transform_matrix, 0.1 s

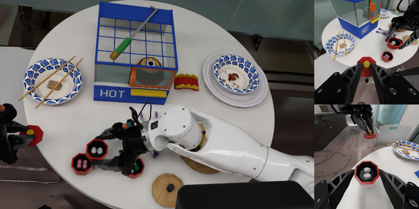R 329 114 84, 13 82 -55, 99 -16 0, 55. L 367 277 125, 41 -56 -72, -81 -59 -1, 16. Camera 5 141 856, 50 -23 -83, -13 -97 19
right matrix: 0.087 0.987 0.133 0.329 0.543 -0.160 0.825 0.114 0.835 0.000 -0.550 0.084; gripper: 0.055
left matrix: 0.420 -0.809 0.410 0.367 -0.585 -0.587 -0.559 0.277 0.694 -0.005 -0.720 0.125; gripper: 0.016

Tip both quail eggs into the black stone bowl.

right matrix: 0.042 0.993 0.113 0.336 0.566 -0.117 0.816 0.085 0.823 0.029 -0.567 0.090; gripper: 0.015
left gripper: 0.000
